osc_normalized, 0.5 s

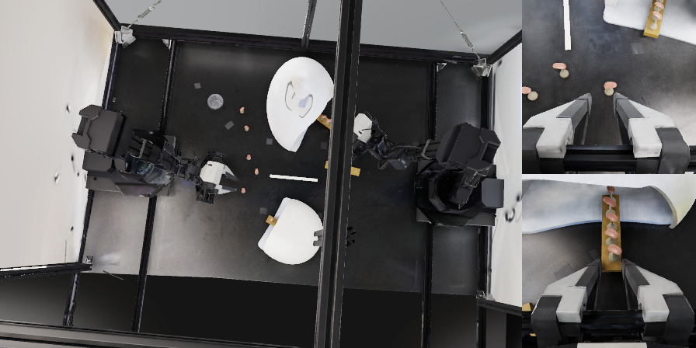R 165 -117 29, 44 68 -59, 85 -53 2, 23. L -40 177 48, -11 -77 -63, -99 14 0, 23. Camera -212 64 1488, 15 2 -99, 10 -100 -1

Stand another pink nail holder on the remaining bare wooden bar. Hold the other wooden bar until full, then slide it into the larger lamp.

[0.042, 0.067, -0.006, 0.000, 0.000, 0.000, 1.00, 0.000, 0.000, 0.000, 0.000, 0.000, 0.000, 0.19]
